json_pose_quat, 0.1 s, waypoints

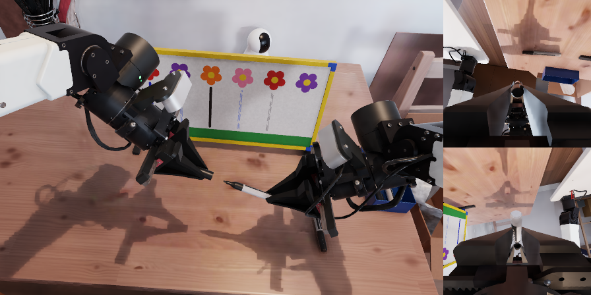R 265 -91 166, -2 86 -51, -98 8 17, 12. L 280 29 203, -17 -72 -67, 98 -8 -17, 15. Camera 2 -11 586, 65 1 -76, 5 -100 3
{"right": {"position": [0.265, -0.091, 0.166], "rotation": [0.309, -0.557, 0.666, 0.388], "gripper": 0.012}, "left": {"position": [0.280, 0.029, 0.203], "rotation": [0.213, 0.647, 0.645, -0.347], "gripper": 0.015}}

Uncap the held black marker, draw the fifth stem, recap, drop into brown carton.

{"right": {"position": [0.266, -0.086, 0.168], "rotation": [0.312, -0.556, 0.666, 0.387], "gripper": 0.000}, "left": {"position": [0.280, 0.024, 0.200], "rotation": [0.213, 0.647, 0.644, -0.347], "gripper": 0.000}}
